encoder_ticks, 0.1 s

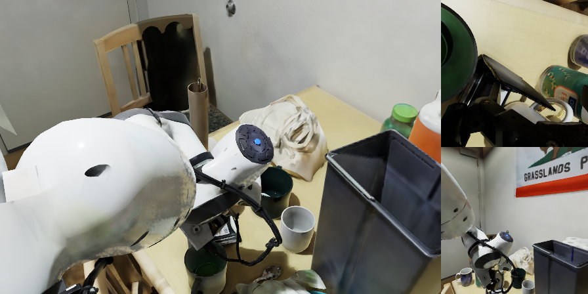R joints -71 41 67 -136 -15 143 -5, 479 85 114, -10 50 -86, -14 85 51, 84. Camera 208 -417 782, 44 62 -65, 81 -58 0
1235,2519,2809,505,1875,3672,1990,84

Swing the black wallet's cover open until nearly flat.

1213,2507,2845,466,1840,3633,1916,85
